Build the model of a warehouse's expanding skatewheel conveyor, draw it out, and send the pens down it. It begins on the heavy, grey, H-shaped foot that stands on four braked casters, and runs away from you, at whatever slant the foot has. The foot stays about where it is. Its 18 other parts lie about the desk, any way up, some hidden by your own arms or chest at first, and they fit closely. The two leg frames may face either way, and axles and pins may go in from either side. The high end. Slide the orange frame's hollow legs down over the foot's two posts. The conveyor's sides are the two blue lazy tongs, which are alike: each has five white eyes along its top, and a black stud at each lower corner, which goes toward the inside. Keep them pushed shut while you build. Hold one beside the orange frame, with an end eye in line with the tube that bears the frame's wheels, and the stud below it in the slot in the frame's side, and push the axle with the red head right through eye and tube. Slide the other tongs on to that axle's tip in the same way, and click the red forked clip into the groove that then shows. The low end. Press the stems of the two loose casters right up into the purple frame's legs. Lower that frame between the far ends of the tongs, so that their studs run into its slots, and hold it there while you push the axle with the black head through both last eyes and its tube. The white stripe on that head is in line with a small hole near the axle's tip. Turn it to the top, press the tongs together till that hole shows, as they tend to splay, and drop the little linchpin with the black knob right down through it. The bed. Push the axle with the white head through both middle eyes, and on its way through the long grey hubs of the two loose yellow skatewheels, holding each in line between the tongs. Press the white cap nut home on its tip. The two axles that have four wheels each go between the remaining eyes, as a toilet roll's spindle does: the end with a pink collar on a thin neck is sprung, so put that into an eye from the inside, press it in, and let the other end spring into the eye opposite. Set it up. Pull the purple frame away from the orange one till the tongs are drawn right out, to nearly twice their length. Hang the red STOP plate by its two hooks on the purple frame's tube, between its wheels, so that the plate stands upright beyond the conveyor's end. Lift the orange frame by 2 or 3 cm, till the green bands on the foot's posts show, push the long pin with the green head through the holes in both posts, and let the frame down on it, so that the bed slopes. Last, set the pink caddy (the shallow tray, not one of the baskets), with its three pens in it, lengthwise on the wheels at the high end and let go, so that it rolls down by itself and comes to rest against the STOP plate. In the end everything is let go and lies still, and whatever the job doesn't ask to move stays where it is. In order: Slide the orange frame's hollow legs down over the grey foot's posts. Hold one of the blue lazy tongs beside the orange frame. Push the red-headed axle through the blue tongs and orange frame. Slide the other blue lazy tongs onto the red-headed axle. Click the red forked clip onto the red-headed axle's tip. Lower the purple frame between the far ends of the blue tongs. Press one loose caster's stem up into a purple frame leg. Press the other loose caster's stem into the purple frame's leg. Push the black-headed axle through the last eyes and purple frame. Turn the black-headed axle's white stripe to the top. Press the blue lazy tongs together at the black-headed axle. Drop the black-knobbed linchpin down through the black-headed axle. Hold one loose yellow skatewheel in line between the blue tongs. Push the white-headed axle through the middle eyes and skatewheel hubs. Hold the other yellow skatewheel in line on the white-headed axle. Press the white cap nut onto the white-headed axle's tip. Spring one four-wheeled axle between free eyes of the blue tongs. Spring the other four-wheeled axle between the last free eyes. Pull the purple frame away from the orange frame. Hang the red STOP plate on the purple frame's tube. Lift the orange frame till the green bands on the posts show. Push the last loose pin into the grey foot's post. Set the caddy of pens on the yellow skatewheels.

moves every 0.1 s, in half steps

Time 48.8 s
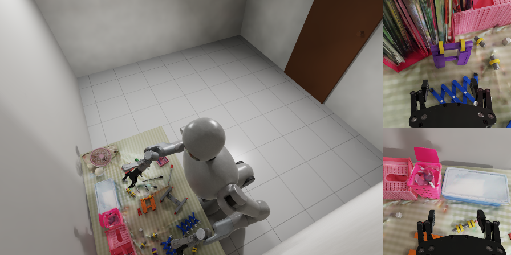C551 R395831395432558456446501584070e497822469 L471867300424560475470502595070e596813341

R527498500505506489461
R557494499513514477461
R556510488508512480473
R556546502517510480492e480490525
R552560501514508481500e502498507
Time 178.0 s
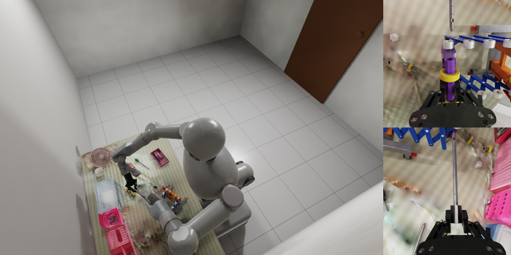C551 R401868397537569438445462426018e439783463 L448858360492599507560499580015e492750301

R497496497
R497496495
R497496495
R499496496
R499498498
R499498498
R499498498
R499498498
R499498498
hold
R499498498
R499498498
R502496492 L498508501
R505494489501502498490 L498516501501500502490
R508494488 L500522500
R507494490 L502524499
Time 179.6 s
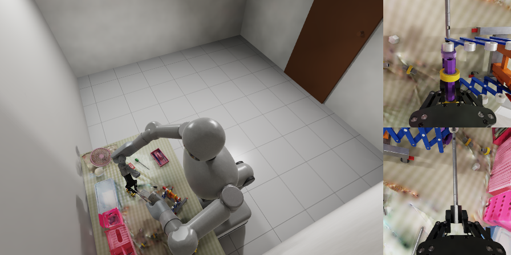C551 R402867394537568437444463426018e439783463 L448861360490599508561500579015e492751301

R506496495 L500524500
L500526500
L502518501
L501514498
L498514499
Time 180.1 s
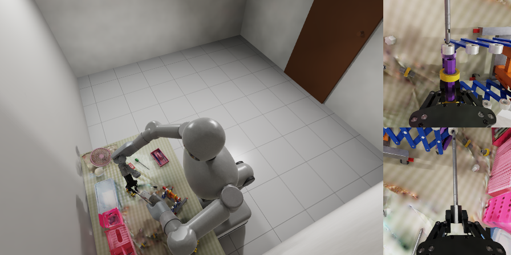C551 R402867394537568437444463426018e439782464 L448865360490599508561500580015e491754302

L501518498e503524497
L500516500e503524497
L500514500
L498514499
L499512498
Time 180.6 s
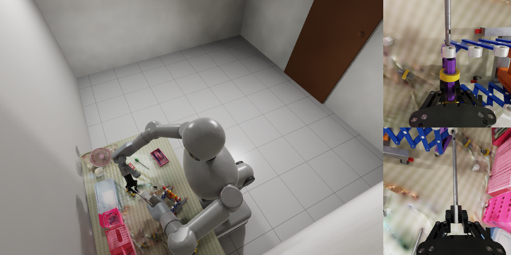C551 R402867394537568437444463426018e439782464 L448868360490599508561499580015e491758302

L501506498
hold
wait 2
R500504500500500500505
R502508499
R507506496
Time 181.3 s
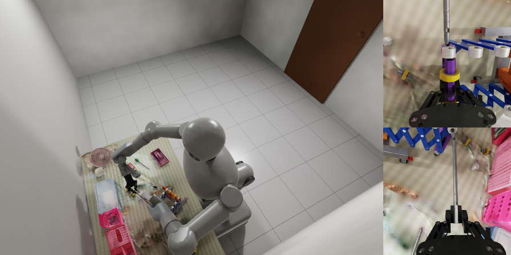C551 R402867394537568437444462426018e439782464 L448869360491599508561499580015e491758302

R512504493
R515502492
R514504494
R517504493
R517504491
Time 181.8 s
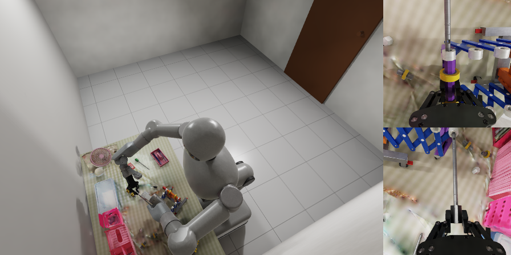C551 R405867391537569437444462426018e440782466 L448869360490599508561499580015e491758302

R518502489
R520502489
R522502488
R526502485
R537502474
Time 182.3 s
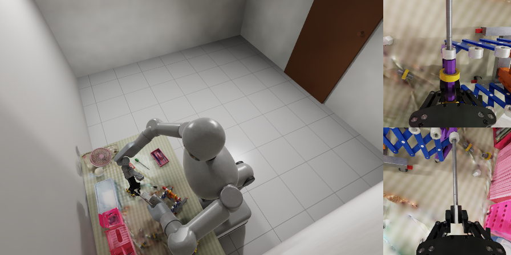C551 R408868389535570437443463427018e441781469 L448869360491599508560499580015e492758302

R554502460
R570498450495496494500 L499500504
R577496446495494494500 L498500506
R577498446497494495500 L498500506
R563500459 L498500506
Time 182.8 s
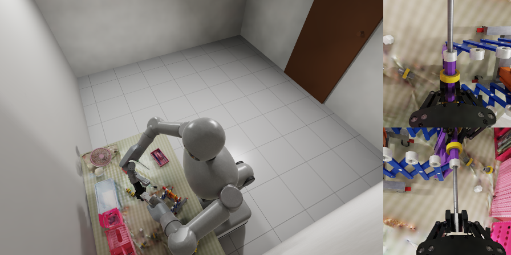C551 R421868379536569437443463426018e442781472 L448869359491599507560500580015e492758302

R544500474 L500500506
R531502482 L500500506
R531502482 L500500506
R533502481 L501500504
R532502483 L501500504
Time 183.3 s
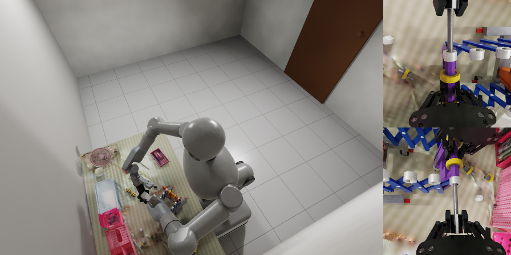C551 R426868375536569437443463426018e442782472 L448869359491599508560500580015e492758302

R530502484e508512502
R527502485e508512502
R522500488
R522500488
R523500486
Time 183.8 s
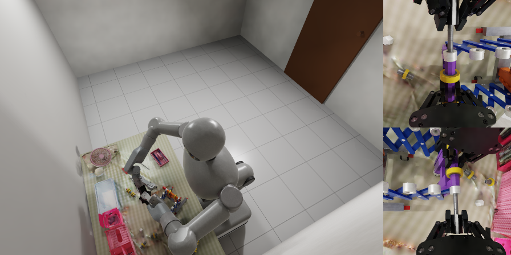C551 R429868373536569437443463426018e443783473 L448869360491599508560500580015e492758302

R525500487
R523500486
R517500491
R512500493
R510500495
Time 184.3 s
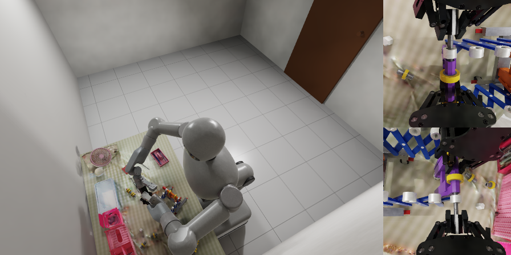C551 R431868372537569438443463426018e443783472 L448869360491599508560499580015e491758302

R510500495
R510500495
R510500495
R510500495
R510500495
R507500496
R507500498
R505500497
R505500497
R505500497
R504500499
R504500499
R504500499
R504500499
R504500499
R504500499
R505500497499500498490 L500498500499500498490
R503500497497500497490 L500496500497500497490
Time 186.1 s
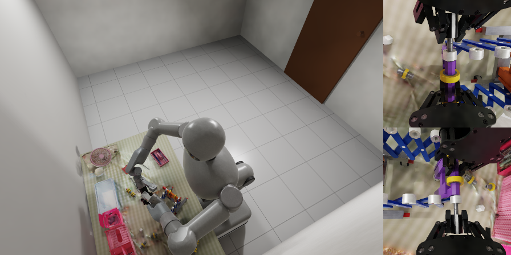C551 R432868371538568437443463426018e443784472 L448869360491599507561500580015e491758302

R505502497
R505502497
R508502494
R510502495
R507502496
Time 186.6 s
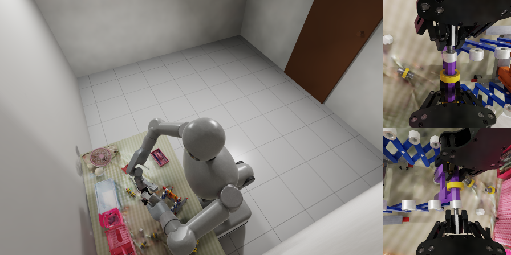C551 R434868370538567436443463427018e443784472 L448869360492599506561500580015e491758303

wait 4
R497502503
R497502503
hold
hold
R498500501500500500514 L500502500
R498500501500500500509 L500504500
R492500506500500500506 L500504500500500500527
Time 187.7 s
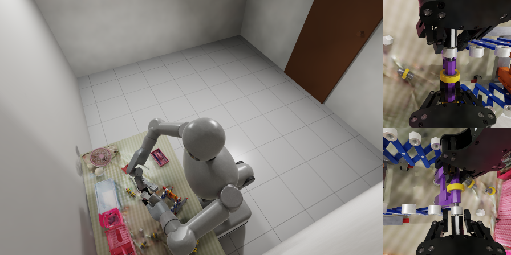C551 R435868370539567436443463427027e443784472 L448869360492599507560500580017e491758303

R487500509 L501504498501500498527
R483500509 L501502498500500500522
R481498507500500500500 L501504496498500499506
R486498504 L521484487
R492496500 L535464475
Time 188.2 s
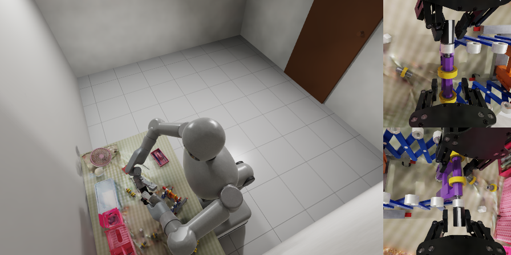C551 R433869372539567437443464426027e443784472 L450867360492599507560499580041e492757301

R495494496499500502473 L543460463
R495494496499500502473 L546468460
R498498499500500500483 L550482459500498500471
R498498501500500500483 L551492457500498500471
R498498501500500500483 L535498469498498499480
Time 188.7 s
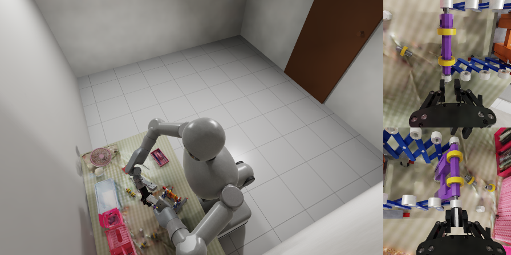C551 R432868371539567437443463426018e443784471 L461860351492599508560499580014e500751291

L524510476e522512477
L525520478e522520477
L525518487
R500498500508500494490 L515522492
R501500498516500488490 L506528494
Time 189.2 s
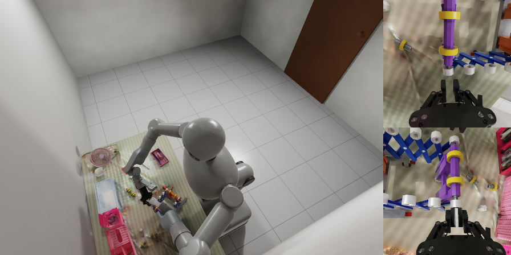C551 R432868372541568439442468425018e442784470 L464864348491599507559499580012e503754288

R503500497516498490490 L508530494
R501500496511498493490 L507522498
R503500497514500490490 L502516501
R506500495521500486490 L495512503
R504500495516500488490 L496508501
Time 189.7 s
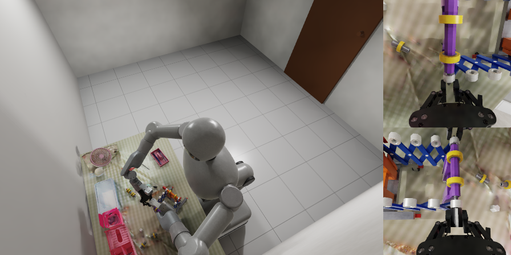C551 R433868371548571449440485422018e440784463 L463867349492599507559499581012e502756289

R504500495516500488490 L497506503
R503500497521500486490 L492504506
R504500495519498487490 L494502506
R502500494508500494490 L496502501
R502500494
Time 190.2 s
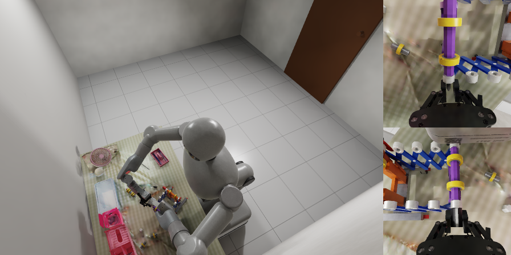C551 R433868371555572458439501421018e438784456 L462868350492599507559499581012e501756290

hold
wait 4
R501500498500500500514 L507486496
R500500500500500500510 L514474490
R500500500500500500508 L514450490
L511434491
